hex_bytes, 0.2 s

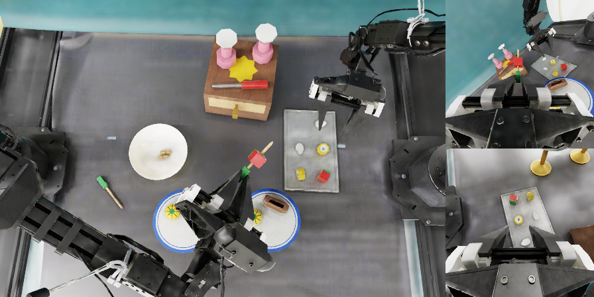R 243 730 269, -21 71 -68, -96 0 29, 44. L 30 587 125, 41 26 87, 75 45 -49, 10. Camera 787, -1 96 29, 100 1 0

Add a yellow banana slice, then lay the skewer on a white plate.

7EB8078CC8AE7FE781452800800800800800800FFF
